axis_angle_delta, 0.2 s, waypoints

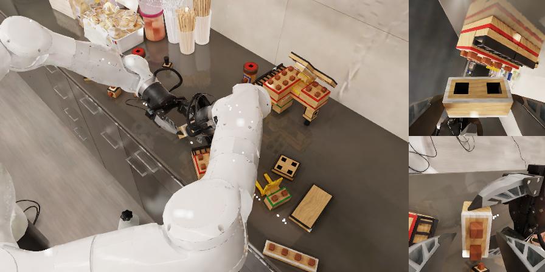R 501 0 116, -4 64 -77, 15 76 63, 45. L 501 13 101, 1 -98 -18, 94 7 -32, 63. Camera 133 -458 807, 42 46 -78, 74 -67 0

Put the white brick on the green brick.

right position: 0.1 0.2 -0.2; rotation: 0.57 -0.35 -0.74 0.6; gripper: 0.0
left position: 0.0 0.0 0.0; gripper: 2.2
